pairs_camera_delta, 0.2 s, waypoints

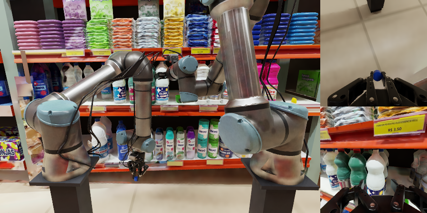R 32 -164 1051, -28 3 96, 96 -9 28, 78. L -142 429 1118, -11 99 12, -92 -14 36, 27. Camera 866, -2 -97 -25

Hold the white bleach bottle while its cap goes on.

R: position x=-7 y=-6 z=+18 rotation rx=+0.0 ry=-0.1 rz=+0.0 grip=-1 | L: position x=+0 y=+0 z=+0 grip=-27
